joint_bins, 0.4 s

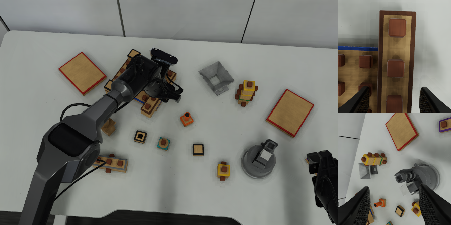R joints -3 44 -41 5 47 63, 229 -304 260, 70 3 -71, -65 -36 -66, 51. L joints -28 140 -117 2 57 -3, 486 58 43, 23 -11 -97, -42 -91 0, 51. Camera 28 -14 943, 40 4 -92, 9 -100 0

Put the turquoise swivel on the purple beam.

148 160 113 140 122 154 147 130 112 128 127 144 129 132
